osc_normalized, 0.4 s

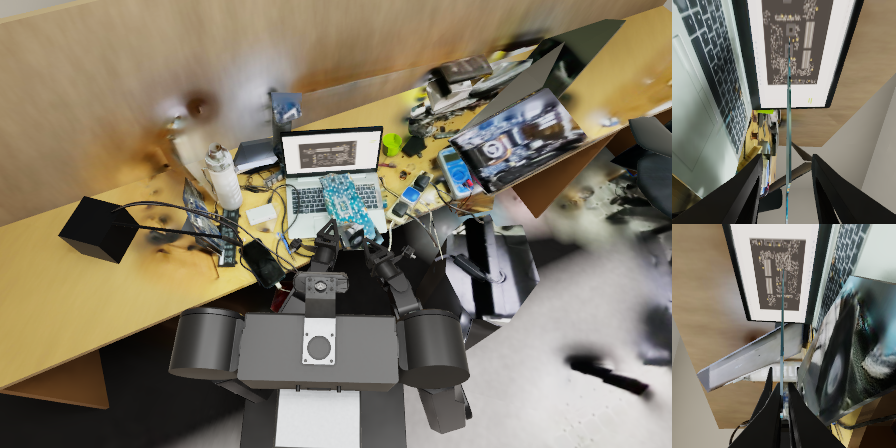R 382 -119 105, 86 51 -1, -1 0 -100, 5. L 435 -18 105, 97 -22 -1, 1 2 100, 36. Camera -149 -18 1205, 47 -1 -88, 2 -100 2

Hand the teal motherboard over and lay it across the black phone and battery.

[0.000, 0.000, 0.000, 0.000, 0.000, 0.000, 1.00, 0.067, -0.027, 0.006, 0.019, -0.011, -0.017, 0.30]
